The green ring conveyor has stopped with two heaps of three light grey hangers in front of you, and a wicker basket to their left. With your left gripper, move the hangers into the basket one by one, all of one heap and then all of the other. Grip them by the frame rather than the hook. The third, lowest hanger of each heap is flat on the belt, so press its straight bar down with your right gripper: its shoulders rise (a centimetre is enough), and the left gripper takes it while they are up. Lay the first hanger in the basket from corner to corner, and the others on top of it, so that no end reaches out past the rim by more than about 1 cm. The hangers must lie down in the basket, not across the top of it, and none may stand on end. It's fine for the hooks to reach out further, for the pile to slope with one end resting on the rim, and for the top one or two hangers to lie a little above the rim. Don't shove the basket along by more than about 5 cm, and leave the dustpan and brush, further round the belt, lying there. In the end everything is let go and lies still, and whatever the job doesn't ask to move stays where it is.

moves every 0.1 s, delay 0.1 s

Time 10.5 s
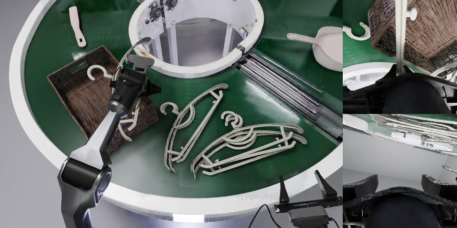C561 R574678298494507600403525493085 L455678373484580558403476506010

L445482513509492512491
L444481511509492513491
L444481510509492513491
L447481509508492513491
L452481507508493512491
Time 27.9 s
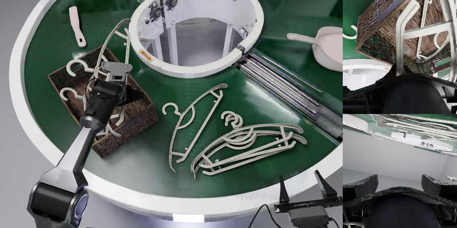C561 R574678298494507600403525493084 L444672362484579560402482498010

L450496511501490513491
L458495511501492512491
L463494510502494511491
L467494508502495510491
L469493508502495510491
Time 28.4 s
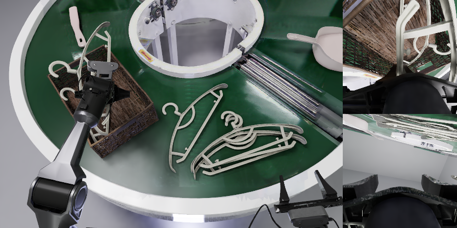C561 R574678298494507600403525493084 L432673363473579555404474490010

L471494507502495510491
L473493507502496509491
L475493507502496509491
L476493507502497509491
L476492507502497509491
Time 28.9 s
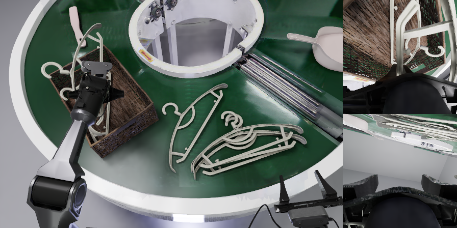C561 R574678298494507600403525493084 L427673363468579552405471486010

L475492507502497509491
L478492507502497508491
L481492507503498508491
L483491507503499508491
L484491507503499508491
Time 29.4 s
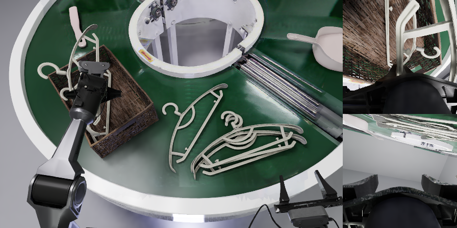C561 R574678298494507600403525493084 L424674364466579551406469484010

L485492507503499508491
L485492507503499507491
L487492506503499506491
L491494505502499504491
L495496504502500503491
L498498502
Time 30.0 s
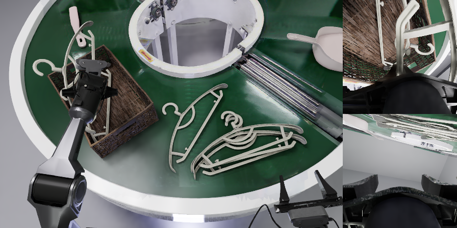C561 R574678298494507600403525493084 L421672365460576552408464483010

hold
hold
hold
hold
L501515502499500499491
L501531504498500498491
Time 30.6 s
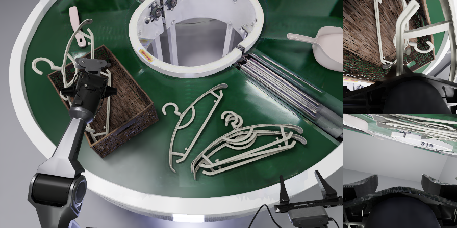C561 R574678298494507600403525493084 L421672366460575553408464482010

L501537506498499497491
L500542501
L500542496
L500536494500500500491
L500536496
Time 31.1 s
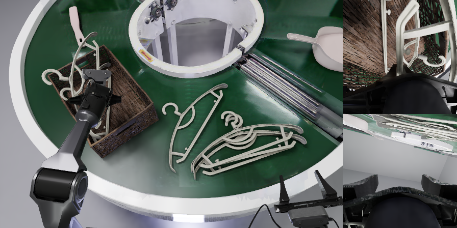C561 R574678298494507600403525493084 L421689365461577551408465483010

L500535498
L500530499
L500528498497500499491
L501525498495500499491
L500519497495500499491
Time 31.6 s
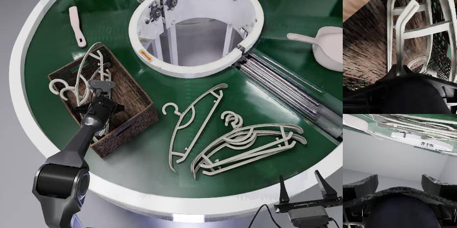C561 R574678298494507600403525493084 L421699365462576552408465483010

L499516497493499499491
L499514497491499499491
L499515497489499499491
L498514495489498499491
L498511493491499499491
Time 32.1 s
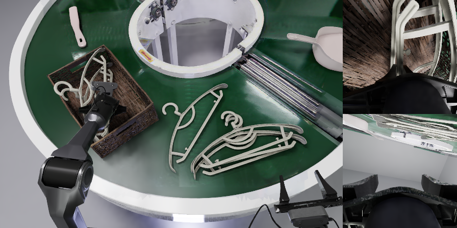C561 R574678298494507600403525493084 L421705367463581546407465486010

L499510493491499499491
L499510493490499499491
L499507493492499499491
L499507493492499499491
L499507493492499499491
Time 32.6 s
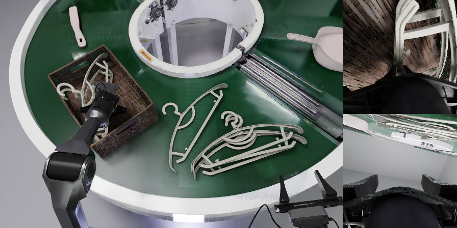C561 R574678298494507600403525493084 L421708366463584540407465488010

L499507493492499499491
L499506493493499499491
L499504493494499499491
L499503493495499500491
L499502493496499500491
